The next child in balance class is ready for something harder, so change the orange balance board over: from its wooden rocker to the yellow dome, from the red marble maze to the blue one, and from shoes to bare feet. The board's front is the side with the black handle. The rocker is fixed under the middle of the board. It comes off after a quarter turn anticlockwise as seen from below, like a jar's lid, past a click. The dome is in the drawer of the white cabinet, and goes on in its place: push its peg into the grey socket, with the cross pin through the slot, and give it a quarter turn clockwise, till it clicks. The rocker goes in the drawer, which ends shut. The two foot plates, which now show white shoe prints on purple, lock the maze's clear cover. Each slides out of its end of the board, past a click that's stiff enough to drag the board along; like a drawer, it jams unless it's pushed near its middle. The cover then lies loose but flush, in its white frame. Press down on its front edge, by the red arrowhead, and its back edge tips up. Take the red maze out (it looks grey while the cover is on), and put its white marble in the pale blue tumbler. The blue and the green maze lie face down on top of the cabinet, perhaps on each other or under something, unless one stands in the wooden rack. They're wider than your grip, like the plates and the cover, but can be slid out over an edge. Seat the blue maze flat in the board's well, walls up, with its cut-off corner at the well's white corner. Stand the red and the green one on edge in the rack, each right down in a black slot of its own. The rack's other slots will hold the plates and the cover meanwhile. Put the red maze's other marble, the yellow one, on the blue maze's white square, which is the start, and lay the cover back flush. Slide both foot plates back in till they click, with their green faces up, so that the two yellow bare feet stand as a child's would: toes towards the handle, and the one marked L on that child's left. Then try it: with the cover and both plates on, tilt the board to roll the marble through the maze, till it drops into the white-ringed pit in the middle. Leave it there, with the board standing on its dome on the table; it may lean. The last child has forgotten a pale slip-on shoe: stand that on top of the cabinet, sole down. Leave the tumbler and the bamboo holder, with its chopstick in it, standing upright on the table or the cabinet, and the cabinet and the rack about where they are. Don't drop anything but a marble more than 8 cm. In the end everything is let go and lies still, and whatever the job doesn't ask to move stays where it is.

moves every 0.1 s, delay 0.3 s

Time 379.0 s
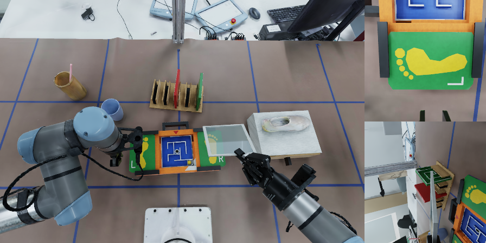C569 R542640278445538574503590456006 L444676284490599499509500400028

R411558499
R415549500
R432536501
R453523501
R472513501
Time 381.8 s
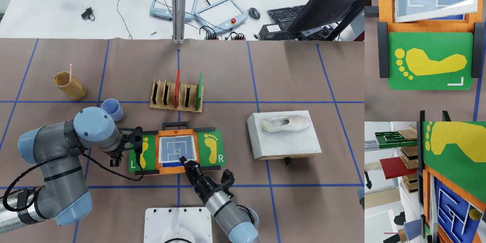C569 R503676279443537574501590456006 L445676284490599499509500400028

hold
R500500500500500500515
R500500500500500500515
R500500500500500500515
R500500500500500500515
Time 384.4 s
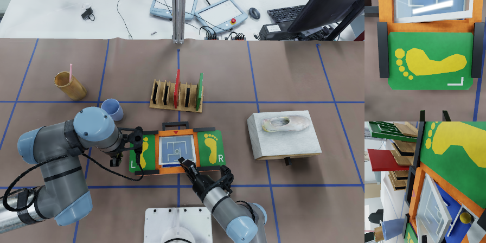C569 R503681278447552566525585453020 L445676284490599499509500400028

R500507493493493488500
R500508493491493489500
R501509492490493490500
R501507491492495492500
R501505490494496494500
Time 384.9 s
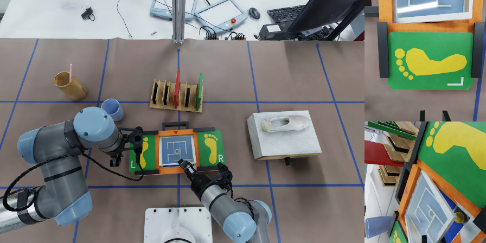C569 R503683276451563560539578451020 L445676284490599499509500400028

R501503490496498496500
R501501489498499498500
R510486490499497499500
R518472490499496500500
R529453492500494500507
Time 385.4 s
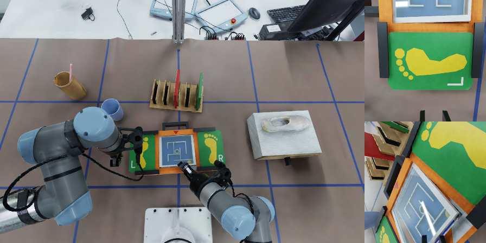C569 R503685273453571553548571447020 L445676284490599499509500400028

R537439493500492500507
R531449495500494500507
R523463496500495500507
R514478498
R507489499
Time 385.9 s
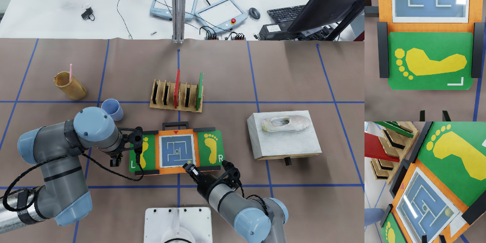C569 R509675271451571550550570449023 L445676284490599499509500400028

R503494500
R502497500
hold
hold
hold
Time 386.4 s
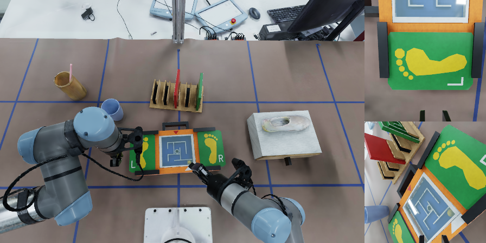C569 R513668270449571548552570451027 L445676284490599499509500400028

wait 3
R500502501501499498500
R500504503502496495500
R501505504503493492500
R503507506505489489500
R504509507506486486500
R506510509507483483500
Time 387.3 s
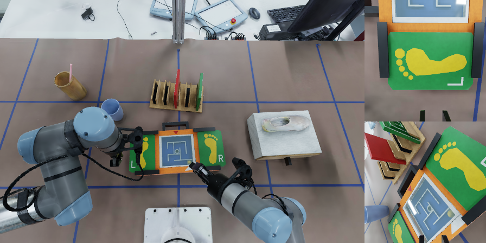C569 R513668270450572548553570452027 L445676284490599499509500400028

R507512511508480481500
R509513512509477478500
R511513513509475476500
R513514514509472474500
R515514515509470473500
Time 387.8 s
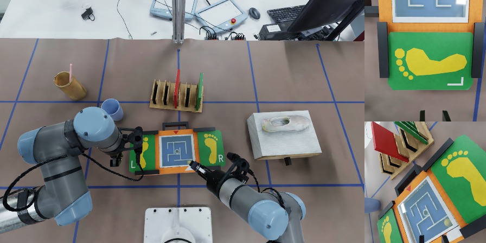C569 R515671273454576546570563466027 L445676284490599499509500400028

R516514516508468472500
R518514517508466472500
R520514518507465471500
R522513518506464471500
R524512518505463471500
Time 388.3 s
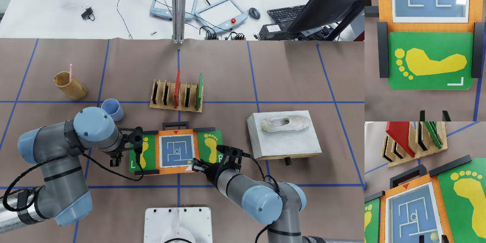C569 R518675276461582542588546492027 L445676284490599499509500400028

R525510517503462471500
R527509517502462472500
R527507516500462473500
R528506515499462474500
R528504514497462476500
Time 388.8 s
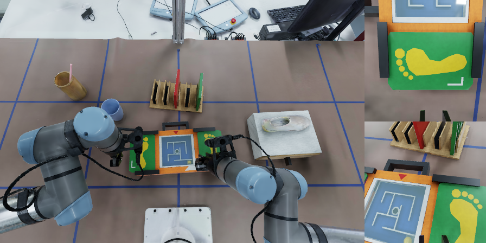C569 R525679282474590535593514533027 L445676284490599499509500400028

R528503513496463477500
R528501512495465479500
R527500511495466481500
R525499510494468483500
R524498509494470485500
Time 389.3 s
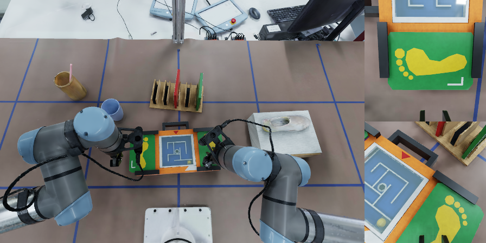C569 R533680287487595527574491567027 L445676284490599499509500400028

R522497508493472487500
R520497507493475488500
R518497506494478490500
R516497504494481492500
R513497503495484493500
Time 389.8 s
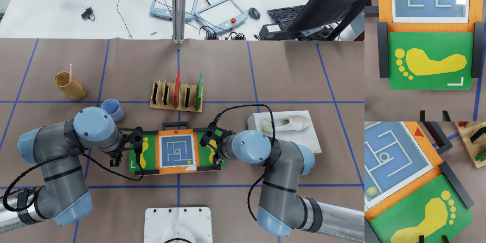C569 R541680290497598519546485587027 L445676284490599499509500400028

R510497502496487495500
R507498502497491496500
R504498501498494498500
R503499501499497499500
hold
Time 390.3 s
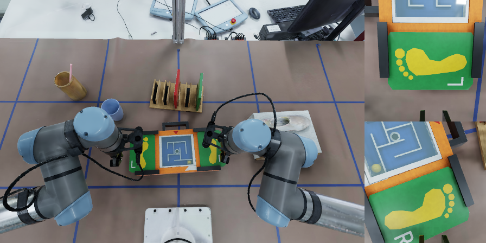C569 R545679292502599513527487595027 L445676284490599499509500400028

hold
hold
hold
R502499500499497499500
R507497501496491497500
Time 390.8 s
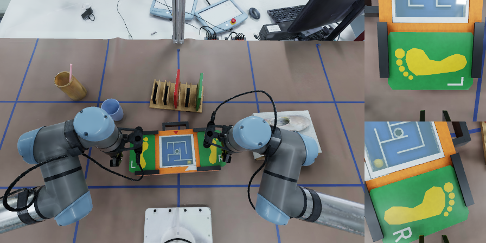C569 R546679292503599512523488597027 L445676284490599499509500400028

R513495503493483494500
R518492504490476492500
R520490504489473492500
R518491504490476494500
R513493502492483496500
R508495501495489498500
R504497501497494499500
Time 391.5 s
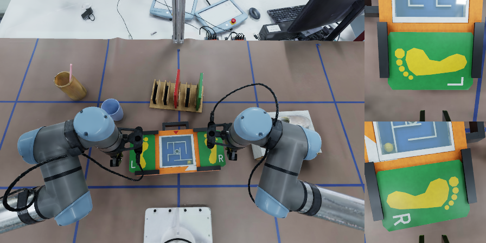C569 R550678293507600507508493599027 L445676284490599499509500400028

R501499500499497499500
hold
hold
hold
hold
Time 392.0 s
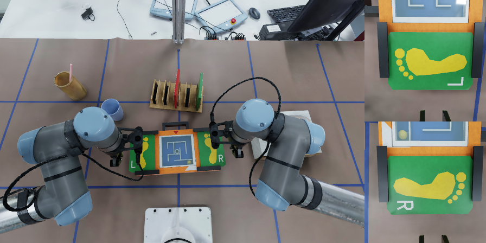C569 R553676293510599501493499600027 L445676284490599499509500400028

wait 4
R500506500 L500506500
R500511500 L501512500
R500514500 L501514500
R501518500 L500519500
R501520500 L500521500
R500519500 L500521500
